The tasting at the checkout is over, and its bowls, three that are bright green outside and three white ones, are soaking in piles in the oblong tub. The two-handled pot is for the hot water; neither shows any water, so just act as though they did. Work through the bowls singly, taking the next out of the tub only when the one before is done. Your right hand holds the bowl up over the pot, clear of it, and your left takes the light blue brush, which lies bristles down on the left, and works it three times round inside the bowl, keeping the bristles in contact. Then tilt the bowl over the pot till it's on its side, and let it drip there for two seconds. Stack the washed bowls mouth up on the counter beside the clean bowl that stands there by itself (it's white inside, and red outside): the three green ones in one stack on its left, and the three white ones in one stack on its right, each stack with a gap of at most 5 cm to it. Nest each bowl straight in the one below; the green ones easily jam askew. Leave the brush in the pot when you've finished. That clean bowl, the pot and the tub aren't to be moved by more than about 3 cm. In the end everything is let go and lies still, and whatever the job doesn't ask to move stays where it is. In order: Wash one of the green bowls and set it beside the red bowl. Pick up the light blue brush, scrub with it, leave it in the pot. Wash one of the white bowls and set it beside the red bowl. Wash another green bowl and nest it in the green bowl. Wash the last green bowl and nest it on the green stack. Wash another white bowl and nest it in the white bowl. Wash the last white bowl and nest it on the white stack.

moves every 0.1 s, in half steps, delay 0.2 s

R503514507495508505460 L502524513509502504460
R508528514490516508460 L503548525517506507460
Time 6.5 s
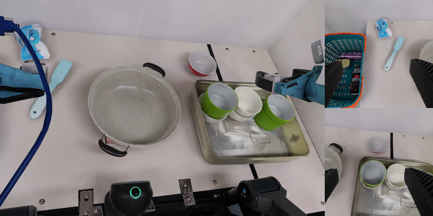C554 R603602353489564576597492521094 L459604324485566574598500520095

R510542520486522512460 L504564535525508509471
R513546527484526509469 L502562541529508509491
R513546529486526510481 L504558542531508510500
R513544529488528510493 L506556542531508510500
R513544527488528508500 L506556542529508509500
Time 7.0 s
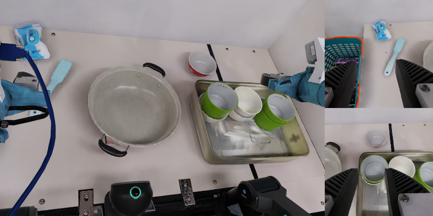C554 R605611355494571570600502507031 L460620331486555582599504515053

R513544527488528508500 L506556542527508509500
R514546525490528508500 L507556540524508511500
R512546525491528506500 L507556538522508510500
R512546525491528506500 L507556538519508508500
R512546523493530505500 L507560540513506507500
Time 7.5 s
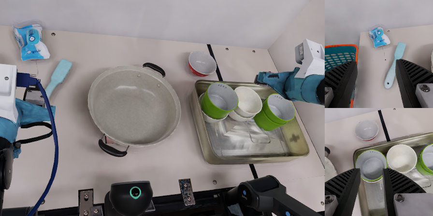C554 R607620359502577564599508487031 L461635338487543589599508511053

R512546523493528505500 L507560540509506506500
R510544520495528503500 L507558538507506507500
R510544520495528503500 L506554536503506507500
R509544518496528501500 L504550533501508506500
R511544518498528502500 L504542531495510505500
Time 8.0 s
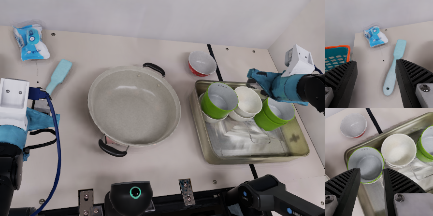C554 R608629361510581558595511469031 L462648344489540591599512507053

R509542518498526502500 L507538530493512503500
R509542516500526500500 L507540526488512500500
R507540516500524500500 L507540526486512497500
R508540514502524498500 L507536528487514495500
R508538514502524498500 L506534532487516495500
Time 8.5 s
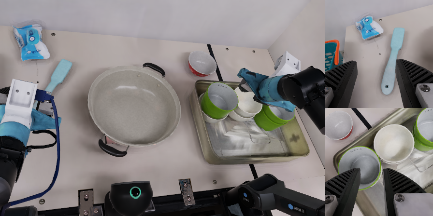C554 R609638363519583552586511451031 L463659349494549587599515499053

R508536514502522498500 L509530530489518496500
R508532512504518499500 L509526528489518496500
R506526509504514499500 L506520523493514495500
R504520509502510498500 L505516519493510495500
R502516509503508496500 L505514515495508495500
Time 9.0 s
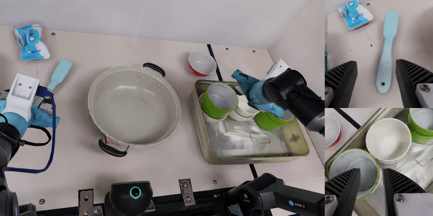C554 R611645365526583550577513438031 L464668353505559580598512485053

R503514507503506496500 L504512513495508495500
R503514507503506496500 L502512511495508495500
R503514507503506496500 L502510511495506495500
R503514507501506496500 L502510509497506495500
R503510505 L502506509
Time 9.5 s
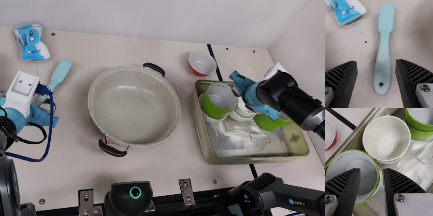C554 R611648365529582549573514434031 L465672354510564576598509480053

R503506505 L500500508
R504504503 L500494508
R504502503 L499492508
R504502503 L499494508
R504502503 L499494508
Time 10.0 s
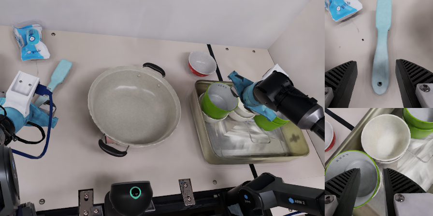C554 R611649365530582549572514432031 L465673354511564576597508479053

R504502503 L501494506
L501496504
hold
hold
hold
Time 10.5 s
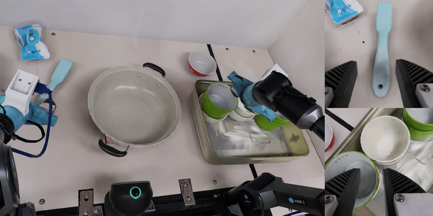C554 R611649366531582549573512433031 L465672355512564576597507479053

hold
R501502506500486500500 L502506500500502498500
R502502513500472500500 L504512501
R501502516500464500500 L504514499500504498500
R499500514502464502500 L504514499500504498500
R500498512502466502500 L505516497501504496500
R500496512502468502500 L505518497
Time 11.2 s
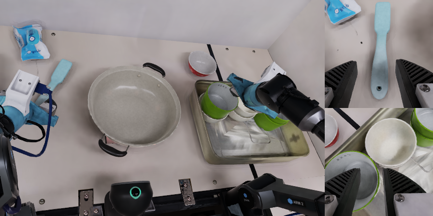C554 R612650368524582553583511446031 L466674356515563576597506477053

R498496512504470503500 L503518496500504498500
R498494512504472503500 L501520494
R498494512504474503500 L501520492
R498494512504474501500 L502520490498502498500
R498492512504476501500 L502520490
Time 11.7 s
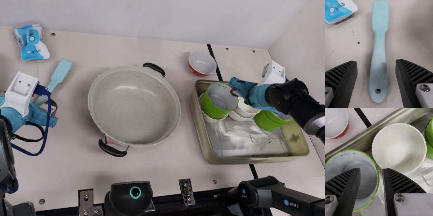C554 R612651370512582556593511464031 L466676357518562577597504475053

R498492512504476503500 L502520490
R498492512504478503500 L504520491498502500500
R497492514506478503500 L502520490496502499500
R495492513506480503500 L502518490
R497492514504480503500 L502518490
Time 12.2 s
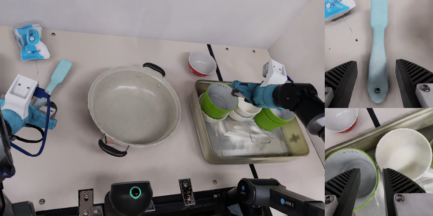C554 R613652372503582557597511479031 L466679357519562576596503473053

R497494514504480503500 L501516492498504500500
R499494516504478503500 L501514492
R499490518504478503500 L501512492
R499490518504476503500 L503510493
R499488516504474503500 L503510493
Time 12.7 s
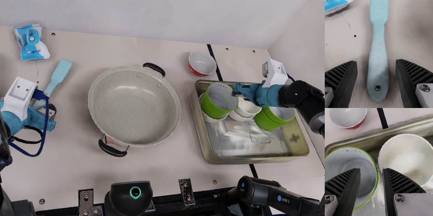C554 R613653373494582557599511494031 L466681357520562576596501473053

R499490516504474503500 L501510492498502500500
R497504516504476503500 L501510492
R495518515504480503500 L501510492
R496530511504488503500 L503510493
R497540507504496503500 L501508494
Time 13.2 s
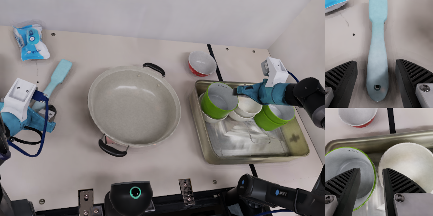C554 R613654376485582555599511511031 L466682357521562575596501472053

R501536506 L501508494498502500500
R502528509 L501508494
R504518509 L501508494
R502512509 L501506494
R501508504 L501504496
